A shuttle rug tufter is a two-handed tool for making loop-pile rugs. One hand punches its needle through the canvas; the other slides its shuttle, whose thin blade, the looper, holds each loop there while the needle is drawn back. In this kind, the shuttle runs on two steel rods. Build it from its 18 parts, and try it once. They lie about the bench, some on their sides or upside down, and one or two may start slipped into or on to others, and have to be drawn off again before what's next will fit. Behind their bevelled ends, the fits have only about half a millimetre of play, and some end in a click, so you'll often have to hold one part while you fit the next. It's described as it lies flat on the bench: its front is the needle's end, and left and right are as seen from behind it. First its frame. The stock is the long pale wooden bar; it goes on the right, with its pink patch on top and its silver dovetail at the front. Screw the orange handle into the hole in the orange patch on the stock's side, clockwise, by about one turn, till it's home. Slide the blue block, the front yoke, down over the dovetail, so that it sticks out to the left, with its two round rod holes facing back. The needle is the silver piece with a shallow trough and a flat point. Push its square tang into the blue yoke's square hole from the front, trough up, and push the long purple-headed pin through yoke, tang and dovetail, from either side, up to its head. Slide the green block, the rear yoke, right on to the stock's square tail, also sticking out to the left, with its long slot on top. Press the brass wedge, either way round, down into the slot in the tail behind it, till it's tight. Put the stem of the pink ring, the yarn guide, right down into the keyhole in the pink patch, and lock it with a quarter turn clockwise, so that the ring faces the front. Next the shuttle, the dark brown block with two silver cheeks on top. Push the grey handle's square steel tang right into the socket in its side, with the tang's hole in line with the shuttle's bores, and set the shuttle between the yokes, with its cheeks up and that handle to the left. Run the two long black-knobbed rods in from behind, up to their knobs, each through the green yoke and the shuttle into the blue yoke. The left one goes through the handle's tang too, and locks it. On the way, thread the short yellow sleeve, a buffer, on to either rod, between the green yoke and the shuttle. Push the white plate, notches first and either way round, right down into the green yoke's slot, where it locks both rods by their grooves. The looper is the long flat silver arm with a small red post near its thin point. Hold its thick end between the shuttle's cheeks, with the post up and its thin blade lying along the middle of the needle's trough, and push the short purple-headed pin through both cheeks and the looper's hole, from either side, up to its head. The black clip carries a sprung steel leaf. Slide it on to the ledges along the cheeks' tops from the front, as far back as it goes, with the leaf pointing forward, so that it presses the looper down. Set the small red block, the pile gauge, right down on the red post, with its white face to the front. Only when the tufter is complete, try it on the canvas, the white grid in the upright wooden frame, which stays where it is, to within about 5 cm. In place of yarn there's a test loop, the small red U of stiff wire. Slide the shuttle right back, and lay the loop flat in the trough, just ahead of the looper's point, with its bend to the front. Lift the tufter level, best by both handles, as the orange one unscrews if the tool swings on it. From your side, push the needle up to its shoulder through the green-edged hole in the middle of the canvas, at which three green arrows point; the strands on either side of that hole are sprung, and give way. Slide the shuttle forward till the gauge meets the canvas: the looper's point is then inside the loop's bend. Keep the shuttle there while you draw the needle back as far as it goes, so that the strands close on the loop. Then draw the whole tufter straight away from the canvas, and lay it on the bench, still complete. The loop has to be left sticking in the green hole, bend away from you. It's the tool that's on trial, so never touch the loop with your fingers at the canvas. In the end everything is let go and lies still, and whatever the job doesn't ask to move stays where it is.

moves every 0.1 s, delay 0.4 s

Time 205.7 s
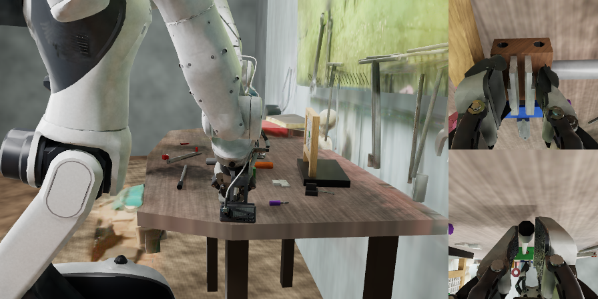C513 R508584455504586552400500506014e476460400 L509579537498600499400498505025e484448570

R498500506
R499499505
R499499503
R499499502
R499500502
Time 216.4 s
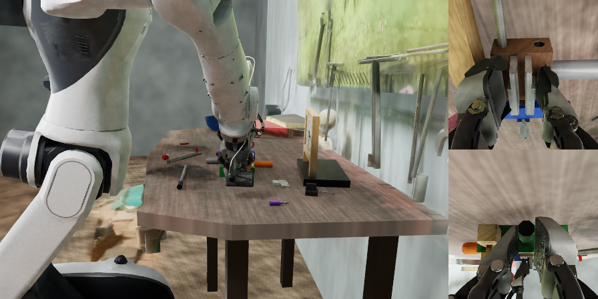C513 R511583504503586551400500505014e490475417 L509579539499600499400499507025e484448571

hold
R499484493 L500482500
R499468487 L500465500
R490471486e482490473 L496471514500500498500
R478484488500499500500e482499475 L489487528499499498500
R470491490 L482496536500498499500
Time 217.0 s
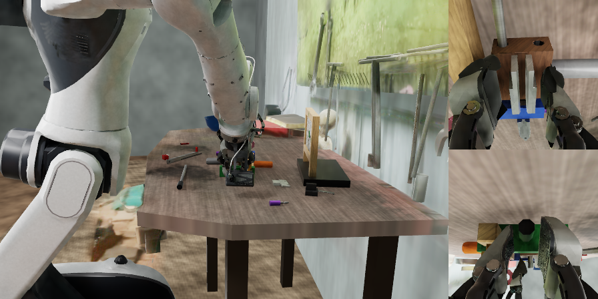C513 R510582504503586551400500505023e489475416 L509578539499600499400499507034e484446572

R482495495 L489497523
R482497493499498500508 L490497522500499499500
R476497489499498500508 L489497529499499498500
R469497487499498500506 L485496538500498499500
R469500487499499500508 L486496537501497499500
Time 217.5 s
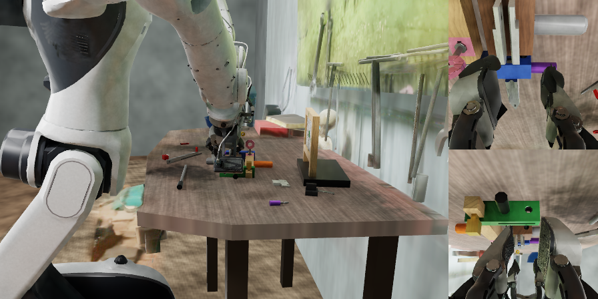C513 R503573499502586551400500504023e482471405 L505569548502600498400502506034e480436580

R469502488500499501508 L488497537501497498500
R469504488500498501505 L488498537
R473506489 L489499538502498499500
R475507491499499500500 L492499539502497499500
R475508491 L493499538502498499500
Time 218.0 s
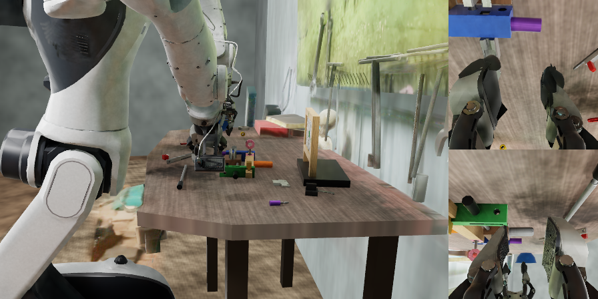C513 R490572493501586550400501501035e476470399 L500567563505600498400505503034e476431589

R478508492500499501500 L496499539502498500505
R483509493 L498500539502497500505
R486509495 L500500540503497499500
R491505497 L502500539503498500500
R495502499 L505500539503498500500e494502514
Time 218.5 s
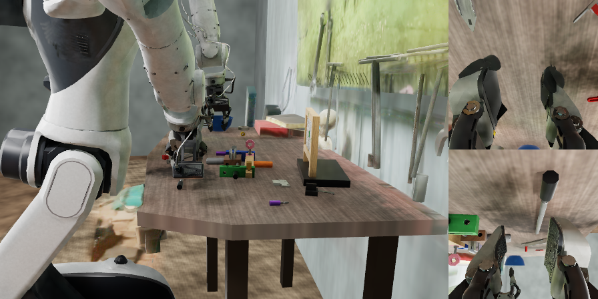C513 R478575489501587550400502498037e470472394 L496566581507600500400507501034e472428597

L507500540504497500500e494503514
L508500538504497500500
L510501537503498500500
L510501538503498501500
L512502538504497502505
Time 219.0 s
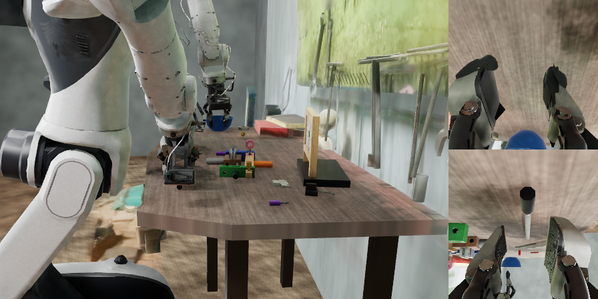C513 R474577487500587550400501498037e468473393 L497566600507600505400508498038e469428604

L514503537504497501505
L514504536504498501500
L514506536504498502500
L516508535505498502500
L516508535505498502500
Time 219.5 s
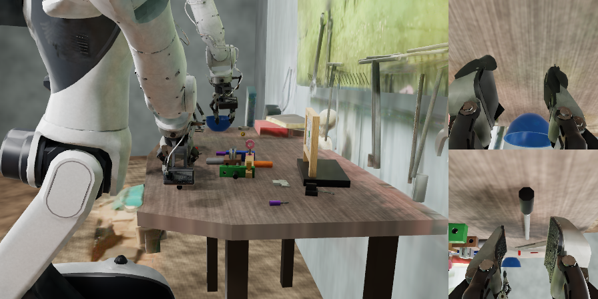C513 R474577487500587550400501498037e468473393 L503566617506599510400506494041e468431607

L515510534504498502500
L517512534504498502500
L515512530504499502500
L513511525503499502500
L512510520503499502500
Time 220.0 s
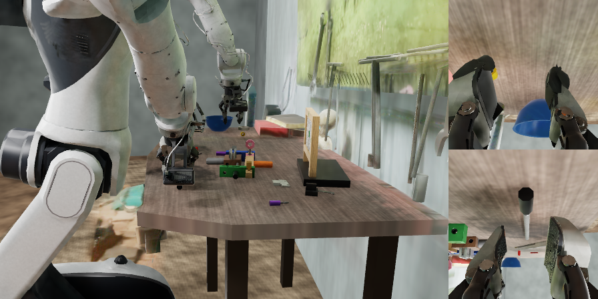C513 R474577487500587550400501498037e468473393 L511569634502598517400504491042e471439609

L510509517503499501500
L508508512
L505505508501500501500
L505504507
L505504506501500501500
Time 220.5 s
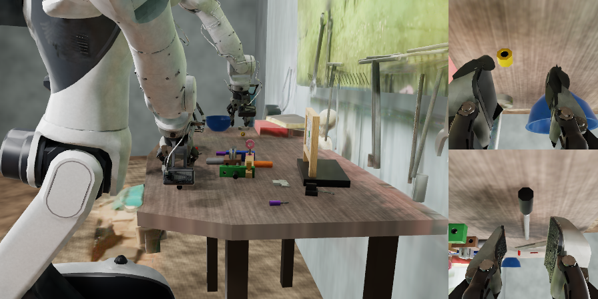C513 R474577487500587550400501498037e468473393 L517574647498597523401501488042e475450609

L504504506
L504504505
L503504505501500501500
L503504505
L503503503
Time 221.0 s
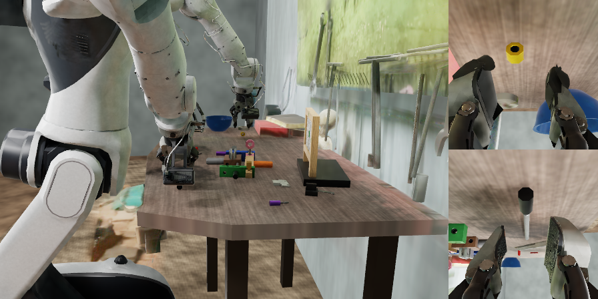C513 R474577487500587550400501498037e468473393 L520576652497597524401500487042e476456609

L502502501
hold
hold
hold
hold
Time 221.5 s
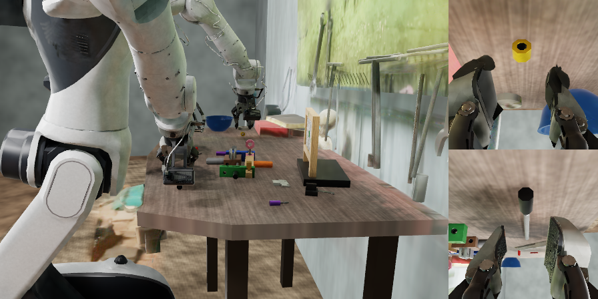C513 R474577487500587550400501498037e468473393 L521578654496597525401500487042e476460609

hold
R500505500499499500500 L500505500
R500510500 L500510500501501500500
R501508499 L499509499
R502507499500500500491 L499508499500500500490
R502508500500500500491 L500507500500500500490
R502509500500500499494 L500508500500500500494
R502507500 L500508500
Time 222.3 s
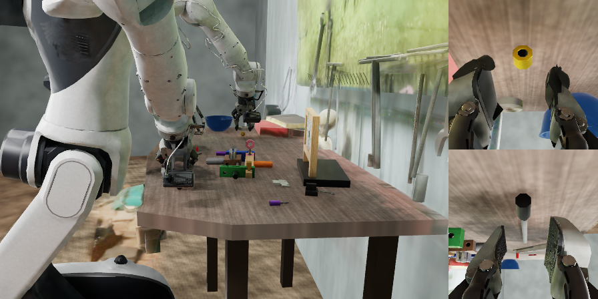C513 R473579487499587549400500497037e470474394 L521580654496597525401499488042e477462609

R502505499 L500505500
R503505499500500500494 L500505500500500500494
R503506500500500500494 L501506499500500500494
R502505500 L500506499
R502502500500500500476 L500503499500500500472
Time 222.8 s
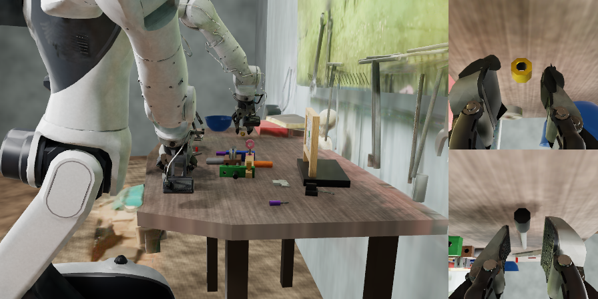C513 R473583487499587550400501497029e472475396 L521583654496597526401499488034e477465608

R503501500500500499476 L500500500500500500472
R503500500500500499487 L500500500500500500483
R502500500500500500487 L500500500500500500483
R502500499499500500487 L500500500500500500483
R502500499
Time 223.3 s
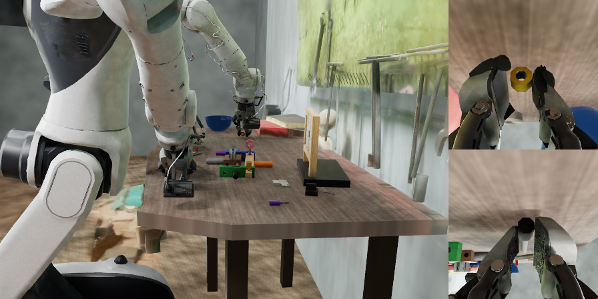C513 R473585487499587550400500497014e473476397 L521585654496597526401499488018e477467608

hold
hold
hold
R501489500 L500489500
R501478500 L500478500
